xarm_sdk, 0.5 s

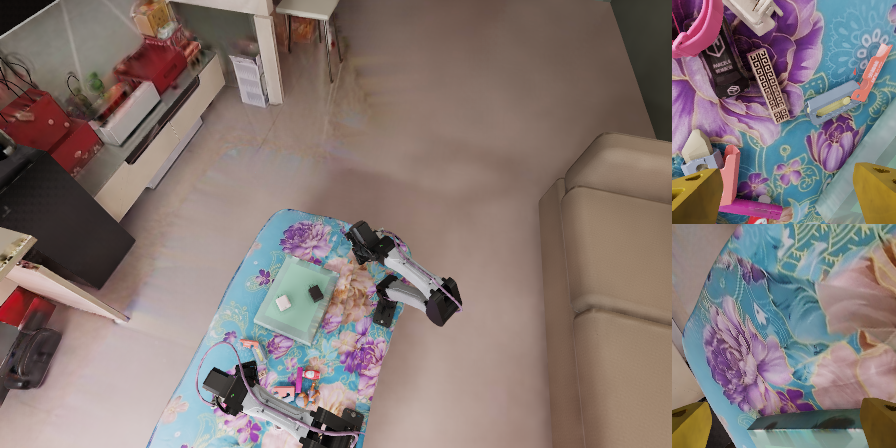R 187 -368 132, 46 -37 -80, -65 48 -59, 74. L 330 196 128, 20 -25 -95, 54 -78 32, 68. Camera 32 241 1269, 19 -50 -84, -94 -35 0
right.set_servo_cartesian([186.8, -367.6, 131.9, -143.6, -1.2, -127.3])
right.set_gripper_position(662)
left.set_servo_cartesian([330.2, 196.3, 128.2, 161.2, -1.3, 34.9])
left.set_gripper_position(615)

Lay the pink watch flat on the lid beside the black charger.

right.set_servo_cartesian([186.7, -367.5, 131.9, -143.6, -1.2, -127.3])
right.set_gripper_position(665)
left.set_servo_cartesian([362.9, 295.0, 103.7, 160.1, 8.1, 53.9])
left.set_gripper_position(637)
